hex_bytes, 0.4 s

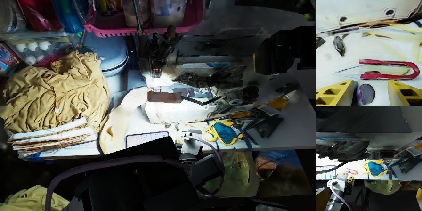R 256 253 243, -3 88 48, 100 0 7, 94. L 122 636 203, 14 60 79, 99 -2 -16, 36. Camera 649, 2 87 50, 100 -3 0

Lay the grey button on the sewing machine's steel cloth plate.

80080080080080080000072A7A386D83C7B98689F8
